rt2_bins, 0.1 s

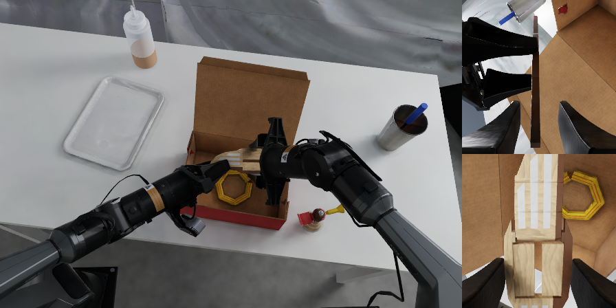R 291 -27 194, 30 44 -84, -91 -11 -39, 53. L 259 46 209, 66 -72 -22, 29 52 -80, 33. Camera -2 14 851, 42 2 -91, 14 -99 5

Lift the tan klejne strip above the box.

0 128 128 128 128 128 128 146 130 126 128 128 128 128 174
